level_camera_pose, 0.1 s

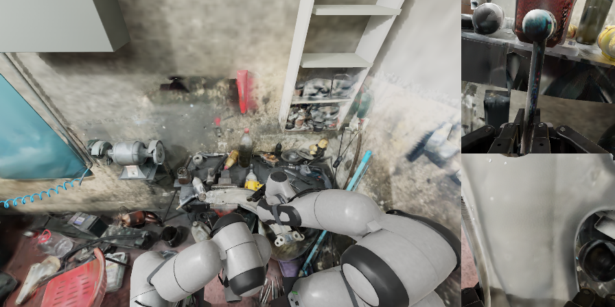R 193 963 399, 3 100 -7, 74 3 67, 85. L -44 1137 383, -11 25 96, 97 -18 15, 15. Camera 1088, -2 74 67, 100 2 0
R548741350503600493574503567085 L489784346489525596597482515015

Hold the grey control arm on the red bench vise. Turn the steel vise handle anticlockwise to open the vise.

R547736356501600497575501566082 L501776346499519598581442512000
